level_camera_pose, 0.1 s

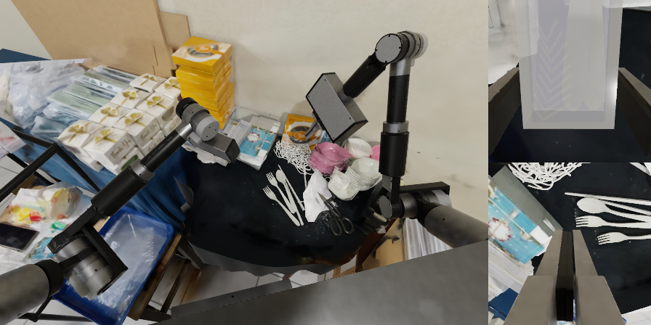R 193 509 462, -28 95 13, 37 23 -90, 0. L -70 625 463, 18 95 26, 87 -3 -49, 47. Base. Head -12 57. Camera 723, 0 82 58, 100 0 0
R548627365472595513537523410000 L482656366518595526587497451047 B500500500 E500500

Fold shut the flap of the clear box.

L483659371512597522592497462044
